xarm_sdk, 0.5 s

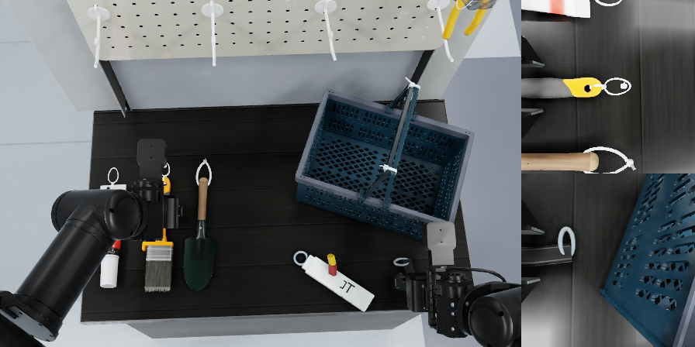R 342 -319 21, 35 1 -94, 4 -100 0, 40. L 515 157 20, 28 -1 -96, -4 -100 0, 42. Camera 147 -12 1186, 35 -2 -94, -7 -100 0
right.set_servo_cartesian([341.6, -319.4, 21.1, 180.0, -20.3, 2.3])
right.set_gripper_position(315)
left.set_servo_cartesian([515.0, 157.0, 20.1, 180.0, -16.4, -2.1])
left.set_gripper_position(330)

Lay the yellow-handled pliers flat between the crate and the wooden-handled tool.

right.set_servo_cartesian([319.6, -319.9, 92.8, 179.9, -20.3, 2.5])
right.set_gripper_position(325)
left.set_servo_cartesian([498.1, 157.4, 93.1, 179.7, -16.4, -1.9])
left.set_gripper_position(340)
